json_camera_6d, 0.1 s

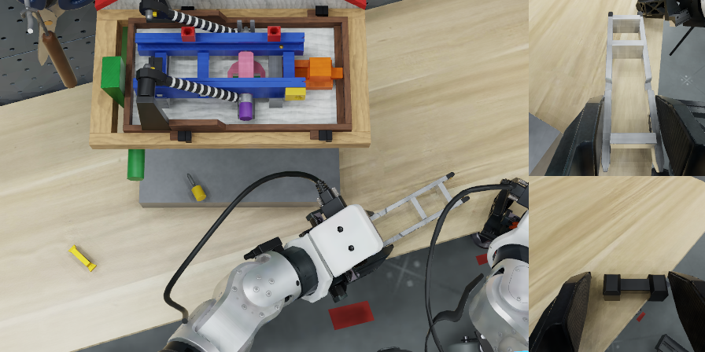R 308 25 803, 43 -60 67, 87 48 -13, 57. L 117 61 761, 76 -28 59, 48 85 -21, 35. Camera 791, 0 -26 -96
{"right": {"position": [0.308, 0.025, 0.803], "rotation": [0.248, -0.640, -0.727, 0.866, 0.483, -0.130], "gripper": 0.057}, "left": {"position": [0.117, 0.061, 0.761], "rotation": [0.439, -0.446, -0.780, 0.484, 0.849, -0.213], "gripper": 0.035}}

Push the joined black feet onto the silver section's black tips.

{"right": {"position": [0.312, 0.026, 0.805], "rotation": [0.252, -0.638, -0.727, 0.863, 0.488, -0.130], "gripper": 0.058}, "left": {"position": [0.117, 0.061, 0.761], "rotation": [0.439, -0.446, -0.780, 0.484, 0.849, -0.213], "gripper": 0.000}}
